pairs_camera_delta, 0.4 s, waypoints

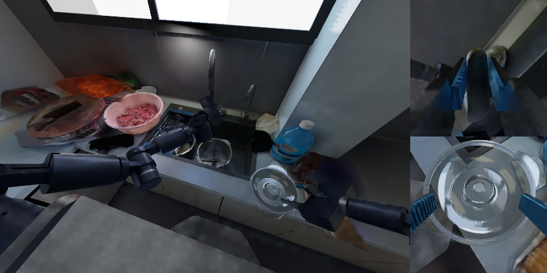R 336 220 539, -35 15 92, 80 -46 38, 88. L 78 -179 863, 35 -34 87, 48 86 15, 20. Base. Head 17 50. Camera 661, -1 -64 -77

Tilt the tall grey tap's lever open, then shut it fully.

R: position x=+0 y=+0 z=+0 rotation rx=+0.1 ry=+0.1 rz=+0.0 grip=+1 | L: position x=+1 y=-1 z=+0 rotation rx=-0.7 ry=-0.7 rz=-0.4 grip=-6 | base forward=+0 left=+0 turn_left=+0.0 | head pan=-0.1 tilt=-0.1
